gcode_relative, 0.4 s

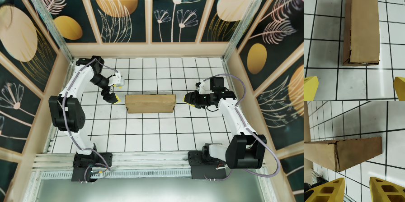R 269 -198 171, 33 66 -67, -1 -71 -70, 30. L 311 161 190, -10 -62 -78, -99 -1 14, 89. Camera -165 5 951, 49 -2 -87, -2 -100 1

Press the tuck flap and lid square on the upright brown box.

T1 G91 G1 X0.0 Y0.0 Z0.0 A0.0 B0.0 C0.0 S29.8
T2 G91 G1 X-0.3 Y0.1 Z1.2 A-0.1 B-0.2 C0.2 S90.3
